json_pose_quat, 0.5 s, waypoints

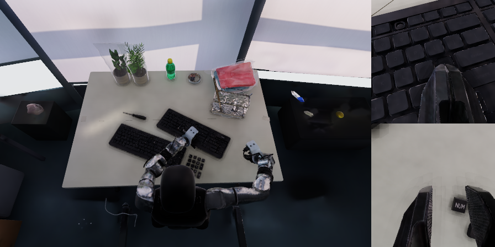R 257 -366 50, 46 27 -85, 49 -87 -1, 29. L 390 -93 22, 55 -60 -58, -74 -67 -1, 0. Camera -108 -10 1129, 46 -2 -89, -2 -100 1
{"right": {"position": [0.257, -0.366, 0.050], "rotation": [0.075, -0.930, -0.241, -0.266], "gripper": 0.029}, "left": {"position": [0.390, -0.093, 0.022], "rotation": [0.181, 0.810, -0.363, 0.424], "gripper": 0.000}}

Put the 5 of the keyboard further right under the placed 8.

{"right": {"position": [0.331, -0.213, 0.043], "rotation": [0.138, -0.835, -0.478, -0.234]}, "left": {"position": [0.380, -0.079, -0.002], "rotation": [0.167, 0.832, -0.360, 0.387]}}
